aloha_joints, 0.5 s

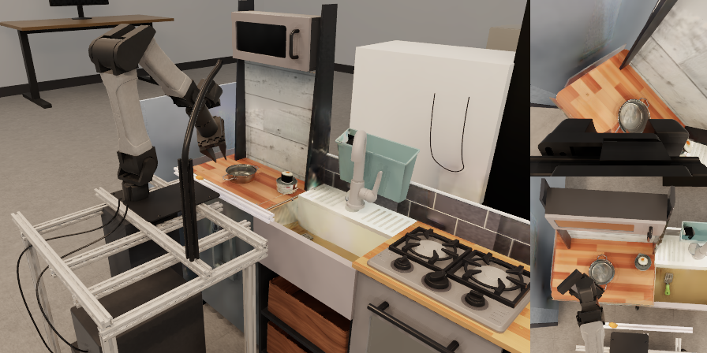R joints 15 83 38 -7 -5 -33, 315 75 183, 56 24 -79, 68 -68 27, 29. Camera -437 -950 679, 62 67 -40, 74 -68 0
[0.261, 1.456, 0.659, -0.120, -0.090, -0.582, 0.40]

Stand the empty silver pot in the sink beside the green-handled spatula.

[0.235, 1.628, 0.657, 0.049, -0.103, -0.601, 0.40]
